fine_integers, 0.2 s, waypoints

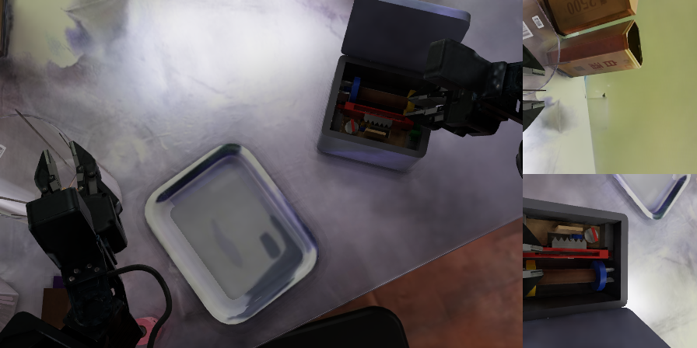R 406 -264 129, 28 45 -85, 87 -49 2, 17. L 414 201 294, 92 12 -37, 9 -99 -9, 24. Camera 206 25 1006, 19 -5 -98, -26 -97 0
40590,-26441,12873,-24079,-14161,-7089,1734,41447,20103,29419,-24939,-395,-16869,2395

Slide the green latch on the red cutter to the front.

39997,-26251,11598,-24073,-14136,-7019,1837,41449,20101,29432,-24922,-385,-16868,2356
